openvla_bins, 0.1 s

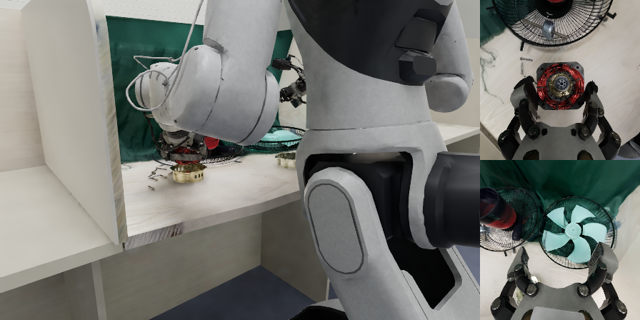R 140 -198 1163, -58 40 71, 70 -19 68, 119. L -142 -16 886, 6 51 86, 99 4 -9, 89. Camera 298, 1 -96 -27

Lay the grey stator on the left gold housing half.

128 128 128 128 128 128 255 128 130 129 129 128 128 135
